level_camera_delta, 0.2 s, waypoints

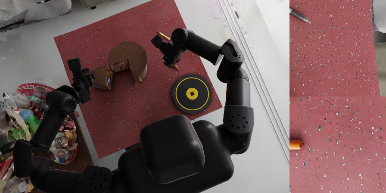R 165 1277 365, 21 98 2, 73 -17 66, 31. L -299 1140 283, -13 82 56, 97 0 23, 0. Camera 1349, 0 99 13, 100 0 0

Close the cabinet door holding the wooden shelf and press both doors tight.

R502500502501499499501 L513502472504501501500
